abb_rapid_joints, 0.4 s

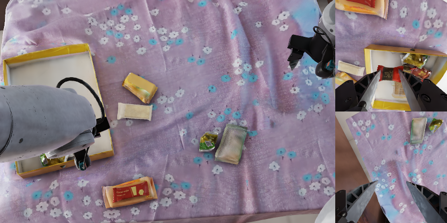R joints 54 -63 -121 -105 6 -32 4, 294 -444 157, 0 0 -100, 71 71 0, 65. L joints -32 -96 71 -104 -7 -2 -17, 409 76 82, 26 2 -97, 7 100 3, 40. Camera 100 2 825, 34 -17 -93, -44 -90 0
T_ROB_R: MoveAbsJ [54.3,-63.1,-120.7,-104.7,6.2,-31.8,4.4], vmax, fine, tool0;
T_ROB_R: g_MoveTo 65.4;
T_ROB_L: MoveAbsJ [-32.2,-96.0,71.3,-104.3,-6.7,-1.7,-17.3], vmax, fine, tool0;
T_ROB_L: g_MoveTo 39.8;

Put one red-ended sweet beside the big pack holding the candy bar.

T_ROB_R: g_MoveTo 65.3;
T_ROB_L: MoveAbsJ [-32.6,-98.1,66.4,-106.0,-9.2,-3.0,-21.0], vmax, fine, tool0;
T_ROB_L: g_MoveTo 35.7;
